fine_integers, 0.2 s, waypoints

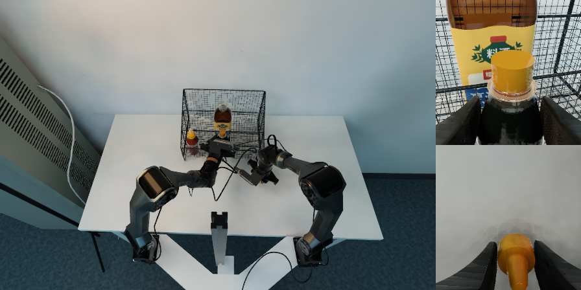R 276 -147 27, 3 0 -100, 66 75 2, 30. L 403 17 147, 94 -27 -21, -28 -96 1, 48. Camera -166 18 1010, 53 2 -85, 2 -100 -1
27609,-14664,2724,10913,29210,167,3019,40340,1715,14712,22847,-3170,18510,4850

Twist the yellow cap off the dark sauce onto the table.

27152,-14842,2078,10839,29357,-91,0,40317,1575,13929,22833,-3231,18445,548
